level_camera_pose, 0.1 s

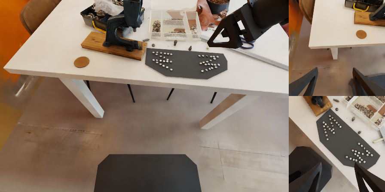R 195 211 296, -34 84 41, 77 0 64, 60. L -428 204 192, 13 67 73, 99 -1 -17, 64. Base. Camera 383, 0 87 50, 100 0 0
R549553324466584541577500564060 L393551298513567573599499483064 B500500500

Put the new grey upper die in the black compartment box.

B510498502
